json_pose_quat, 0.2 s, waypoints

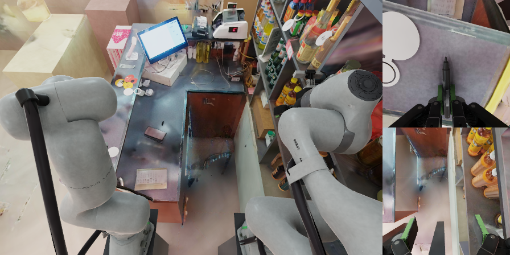R 345 -324 399, 47 -2 -88, 2 -100 3, 88. L 274 521 13, 0 -1 -100, -96 -27 0, 12. Camera -123 13 991, 55 2 -83, 4 -100 0
{"right": {"position": [0.345, -0.324, 0.399], "rotation": [0.014, 0.970, 0.012, 0.243], "gripper": 0.088}, "left": {"position": [0.274, 0.521, 0.013], "rotation": [0.003, 0.796, -0.606, 0.005], "gripper": 0.012}}

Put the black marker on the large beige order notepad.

{"left": {"position": [0.274, 0.520, 0.026], "rotation": [0.003, 0.796, -0.605, 0.008], "gripper": 0.000}}
